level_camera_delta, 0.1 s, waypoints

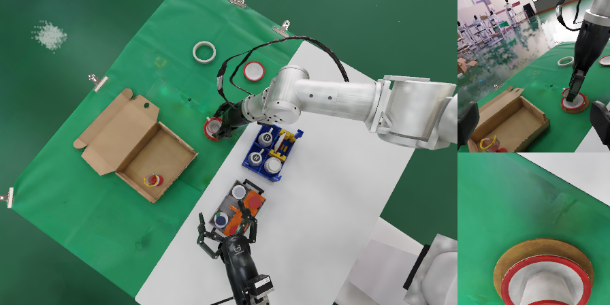R -47 830 228, -50 87 3, -8 -1 -100, 69. L -23 620 -41, -33 15 93, 89 37 26, 106. Camera 886, 0 99 15, 100 0 0

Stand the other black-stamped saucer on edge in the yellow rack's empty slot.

R510465511500500500501 L501500500499501499501
